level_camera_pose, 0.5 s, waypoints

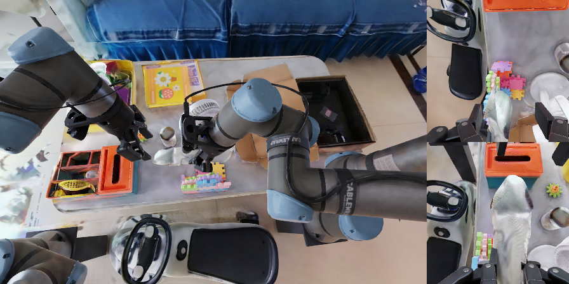R -19 571 187, -41 91 -4, -11 0 99, 26. L -142 536 202, 35 92 -18, -9 22 97, 68. Camera 827, 7 92 38, 100 -7 0
R495643297459591496489500599026 L465634301535592482491522597068

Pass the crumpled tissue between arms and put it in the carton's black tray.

R542642302459591496490500599000 L460657332524597502490501599086
